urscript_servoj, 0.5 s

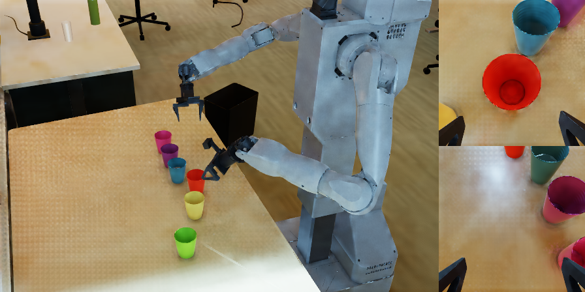R joints -11 -65 26 97 -23 -11 64, 509 -322 157, 12 69 -71, 99 -17 0, 89. L joints 26 42 -56 -113 59 44 -22, 523 23 125, 54 -45 -71, -65 -76 0, 89. Torso joints -277. Base. Head 0 55. Camera 948 1523 1306, -25 -79 -56, -95 30 0
servoj([-0.1977, -1.1356, 0.4605, 1.6863, -0.4027, -0.1977, 1.1095]) # right
rq_move(2) # right
servoj([0.4461, 0.7389, -0.9831, -1.9671, 1.0261, 0.7670, -0.3824]) # left
rq_move(4) # left
set_torso([-0.277])
set_base([0.000, 0.000, 0.0000])
set_head([-0.0006, 0.9671])

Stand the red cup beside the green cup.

rq_move(0) # right
servoj([0.4674, 0.7394, -1.0155, -1.9615, 1.0444, 0.7459, -0.3970]) # left
rq_move(0) # left
set_base([0.000, 0.000, 0.0001])
